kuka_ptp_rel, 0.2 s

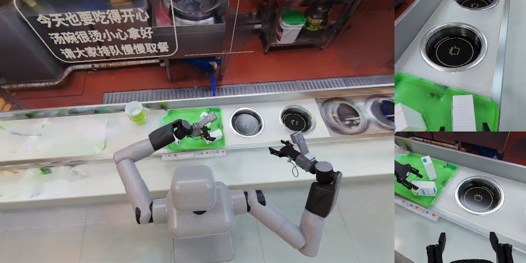R joints -64 45 105 -123 48 60 72, 254 -418 357, 73 34 -59, 40 -92 -3, 70. L joints -81 26 83 -98 -79 53 -5, 437 -116 195, 21 -62 -75, -96 -30 -1, 61. Camera -118 5 1322, 46 -3 -89, -10 -99 -2

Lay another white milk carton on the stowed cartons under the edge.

L: PTP_REL {A1 -0.89, A2 -1.38, A3 2.89, A4 1.61, A5 -0.87, A6 -2.57, A7 0.52}
L: GRIP(61.9)
